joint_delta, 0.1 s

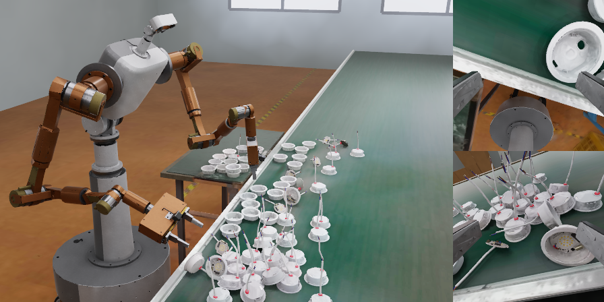R joints 105 -92 -58 -118 31 34 -3, 427 -459 108, 93 0 -37, -11 -96 -27, 84. L joints 18 106 -72 -89 4 124 -59, 435 174 72, 8 3 -100, 34 -94 0, 84. Camera 991 -1671 874, -33 88 -34, 94 35 0

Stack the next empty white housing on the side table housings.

R500500500500500500500499 L447492528577445471436501
